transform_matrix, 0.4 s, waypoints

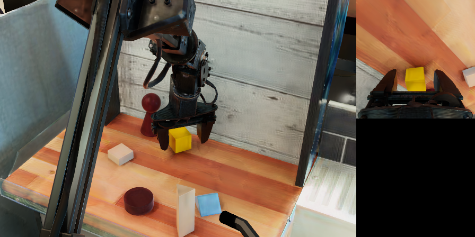R 424 131 29, 13 14 -98, -73 68 0, 55. Camera -142 -185 513, 71 41 -57, 50 -87 0
matrix: -0.672 -0.730 0.128 0.424 -0.716 0.684 0.140 0.131 -0.190 0.003 -0.982 0.029; gripper: 0.055

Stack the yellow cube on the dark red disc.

matrix: -0.662 -0.737 0.135 0.426 -0.723 0.675 0.145 0.134 -0.198 -0.001 -0.980 0.019; gripper: 0.056
